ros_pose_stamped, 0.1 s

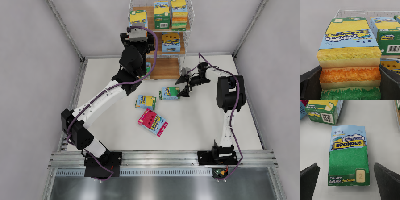R 400 -122 81, -4 95 -31, 100 3 -3, 86. L 420 77 475, 97 2 24, 2 -100 2, 70. Camera -158 15 939, 49 3 -87, 0 -100 -4
right_pose: {position: {x: 0.4001, y: -0.1220, z: 0.0806}, orientation: {x: -0.570, y: -0.576, z: -0.398, w: 0.430}}
right_gripper: {position: 0.0858}
left_pose: {position: {x: 0.4196, y: 0.0769, z: 0.4747}, orientation: {x: -0.616, y: -0.011, z: -0.788, w: 0.002}}
left_gripper: {position: 0.0695}

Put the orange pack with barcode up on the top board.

right_pose: {position: {x: 0.4022, y: -0.1247, z: 0.0685}, orientation: {x: -0.564, y: -0.585, z: -0.401, w: 0.424}}
right_gripper: {position: 0.0862}
left_pose: {position: {x: 0.4656, y: 0.0710, z: 0.4657}, orientation: {x: -0.610, y: 0.005, z: -0.792, w: 0.004}}
left_gripper: {position: 0.0300}
